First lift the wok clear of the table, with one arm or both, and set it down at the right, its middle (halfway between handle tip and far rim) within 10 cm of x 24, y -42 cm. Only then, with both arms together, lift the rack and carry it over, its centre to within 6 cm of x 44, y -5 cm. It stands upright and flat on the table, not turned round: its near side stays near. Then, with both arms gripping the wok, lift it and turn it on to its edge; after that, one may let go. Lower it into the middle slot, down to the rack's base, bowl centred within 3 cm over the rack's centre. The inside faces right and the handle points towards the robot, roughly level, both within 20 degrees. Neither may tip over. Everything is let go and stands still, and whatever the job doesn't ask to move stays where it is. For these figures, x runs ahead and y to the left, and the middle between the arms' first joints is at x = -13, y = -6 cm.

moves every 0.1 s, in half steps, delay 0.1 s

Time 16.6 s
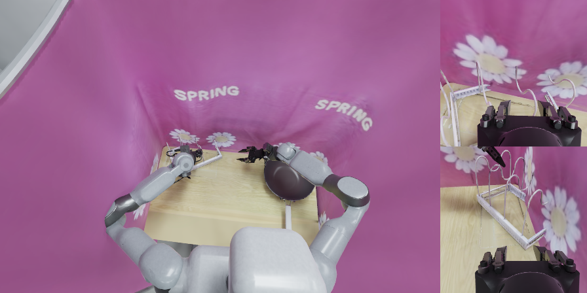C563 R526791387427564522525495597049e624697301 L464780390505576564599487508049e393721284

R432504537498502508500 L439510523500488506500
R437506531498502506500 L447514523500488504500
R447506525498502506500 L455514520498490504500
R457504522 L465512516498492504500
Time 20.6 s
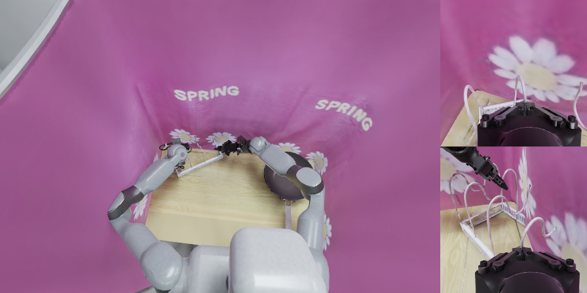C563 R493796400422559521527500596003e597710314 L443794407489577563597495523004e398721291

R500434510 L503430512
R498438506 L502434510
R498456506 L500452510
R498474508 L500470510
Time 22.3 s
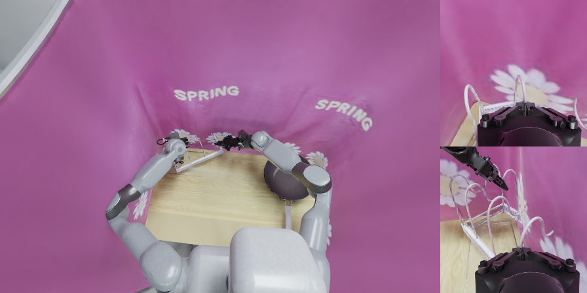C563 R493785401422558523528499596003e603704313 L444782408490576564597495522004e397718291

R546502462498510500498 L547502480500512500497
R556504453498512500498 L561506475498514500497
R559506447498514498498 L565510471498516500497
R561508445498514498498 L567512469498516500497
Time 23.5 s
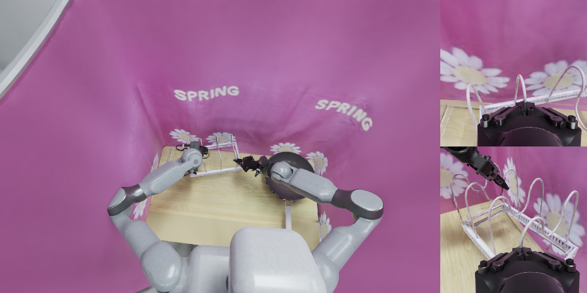C563 R526786371433558547556499583003e639700284 L481782394510576565599494491004e401718295

R557516445498516500498 L568518467498518500497e515496517
R555524443498516498498 L568526467498518500497e517494519
R555526443498516498498 L568526467498518500497
R546536452498514500498 L557534473498516500497
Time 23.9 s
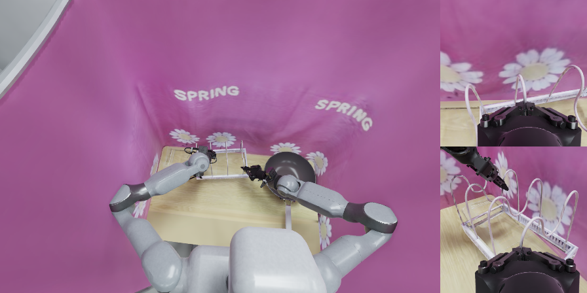C563 R536788362439558554565499576003e646700274 L494786389517576563598495479004e404718298

R534544462498512500497 L543540480498514500497
R522544467498510500498 L531546480498510500497
R515538473498506498498 L521542483498508500497
R509536480498504498498 L513536487498506500497e506494508
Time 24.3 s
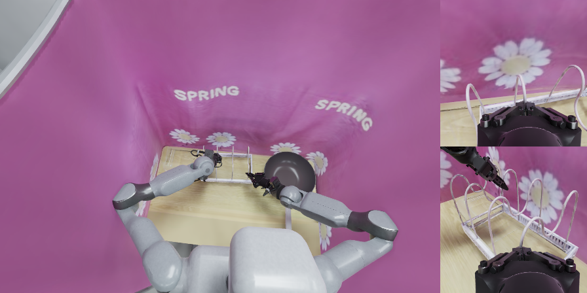C563 R540795357442558557570499571003e648702269 L500792387522575562596494473004e407719300

R507530486 L510532492e506490510
R504520492 L504518494
R502518492500502500498 L502514496
R502520494 L502516496
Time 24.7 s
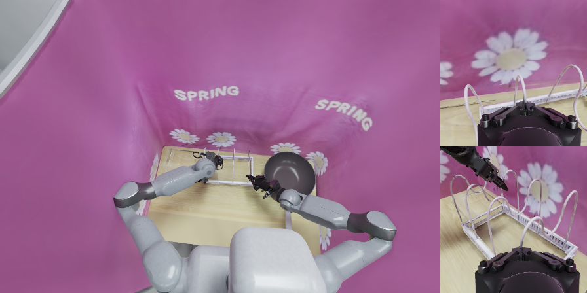C563 R541798356443558559571500570003e648703269 L500795387522576562596495472004e407719301

R502522492 L504520494
R501522490 L504522494498502500497
R502522492 L504522494e504492506
R500522492 L502522494e504492506
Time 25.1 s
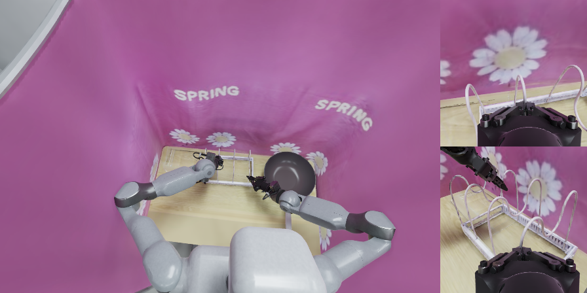C563 R541800356443558559572500570003e648704270 L501797387523575562596494471004e408719301

R498514492 L500516494
R498508494 L498514492
R498504496 L496512494
R498504496 L496512494
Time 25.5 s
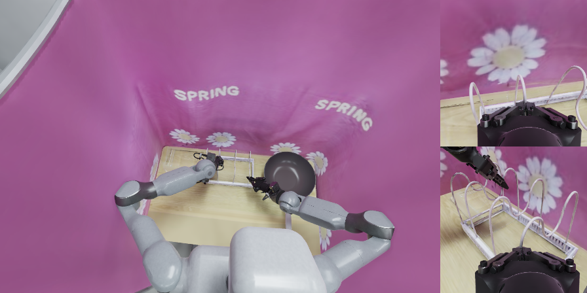C563 R541802355443558558572500570003e648705270 L502798387523575562596494471004e408718302

R498504496 L496512492
R498504496 L498512492
R498504496 L498510494
L498508494
L498508496
L498508496
L498506496
L498506496
L500506496
L500504496
L500504496
L500504496
R502502500500502498516 L500504496498502500516
R502502500500502498516 L500504498498502500516
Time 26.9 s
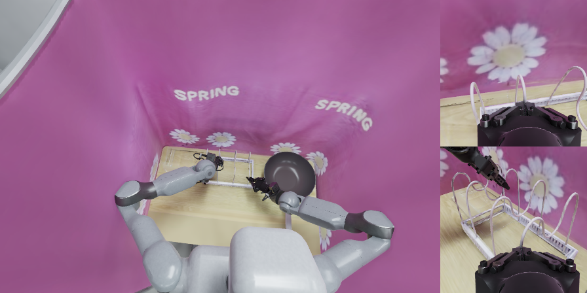C563 R541802355444558559572499570010e647705270 L501799386523576561595494471010e408718302

R500502498498500500513 L498502498500500500512
L502492506
L502494504
L502494504
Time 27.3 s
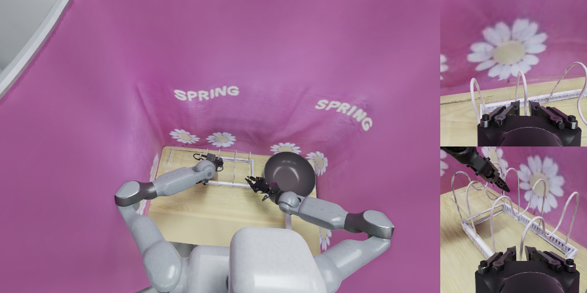C563 R541802355443558558571500570018e648705270 L501800386523576561596494471018e408718302

L502496502
R508492494500500500522 L495474484500500500523
R513486487500500500522 L488454467500500500523
R521482483500500498515 L492442456508508500515
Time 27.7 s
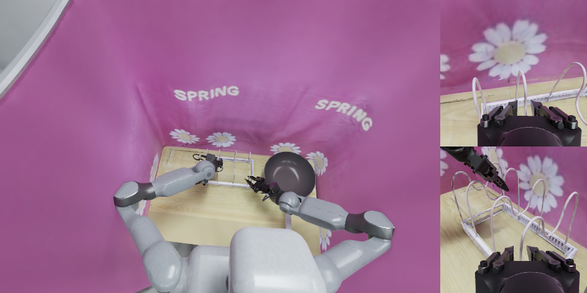C563 R542801354443558558572500570037e648704268 L499795383522576561596495471037e405717299

R525482479500500496500 L501444448514514499500
R525480477498500494500 L503450442514516497500
R517486485 L506466460508510498500
R515486489500502496500 L512478463514516499500
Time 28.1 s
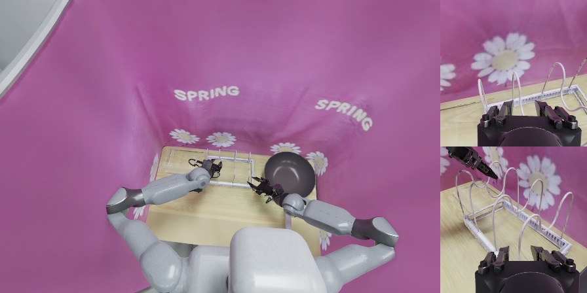C563 R546797350446561558571498570040e651701262 L500785373530569566592497461039e397713292

R521492483498502492500 L522478457526524499500
R521492481498500490500 L527492441526526499500
R521492485497500488500 L537498434524528497500
R521496487495500486500 L541498434524528497500
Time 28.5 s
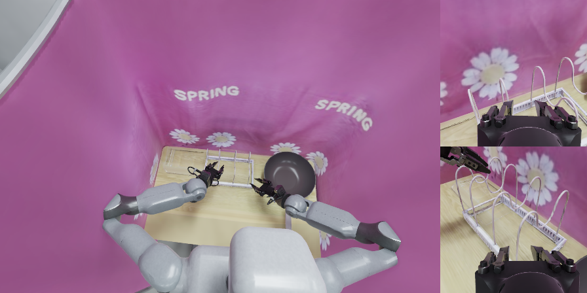C563 R551797346451567556571494570040e653699259 L506781364544553572583506445039e392714286

R521498487495500486500 L539502434524528499500
R521498489497502486500 L543506432524528499500
R521500487495502486500 L543510436524526499500e495526478
R519502485495500486500 L545514436522526499500e499530484
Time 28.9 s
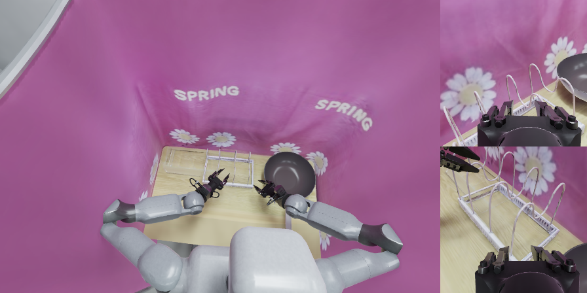C563 R555797343459574554571488570040e653698257 L515780352559538571570519431039e391716282

R521500489497500486500 L543516438522524497500
R521502489495500486500 L543518442524524497505
R521502487495500486500 L545524442522524499505
R519502489495500486500 L543526446522524501506
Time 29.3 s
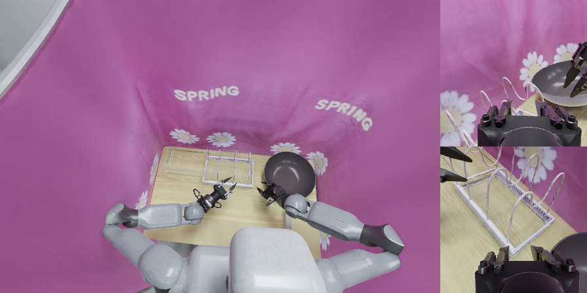C563 R560798341467579552569483570040e653697257 L524782341571526565559529425043e392721282

R517502487495500488500 L543526448524524499500
R517502489497500488500 L542528450522522499500
R519504487497500486500e497482514 L542530450522522501500e520538503
R517506487495500486505e495478518 L544526450524524499505e522540503
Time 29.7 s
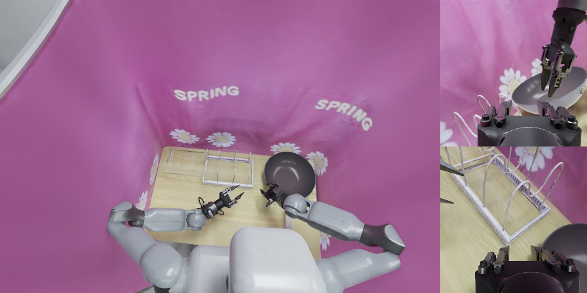C563 R565799338477584549568478570041e653696258 L535786329584512553543545422047e397728285

R517502489495498486505 L544528452522522499505
R517502489495498488505 L544528454522522499506
R517506487495500488500 L544528450524524499500
R519506487495500486500e489472527 L542530452524522501500
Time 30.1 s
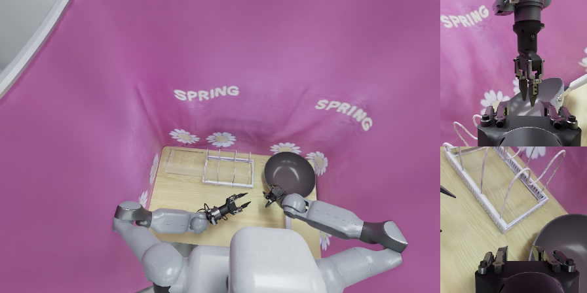C563 R570800336485588546566474571046e652692261 L545790319592502539531559425053e404735288

R517506485495498486500e488464533 L544530454522522499500
R518502491497498486500 L546528452524524499505
R519504489497500486500 L544530454524524501505e536536508
R517506487495500486500 L544528454524522499506e538536506
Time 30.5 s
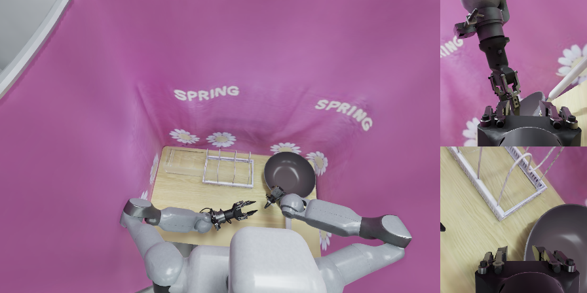C563 R574801334493589544564470571046e650688266 L554794309597496524519570431057e411740291

R517508485493498486500e480462539 L546526456524522499500
R517506489495498486500e476458543 L548526456524524499500
R520504493497498484500 L546526456526524499500
R518506493495498484500 L546526458526524499500
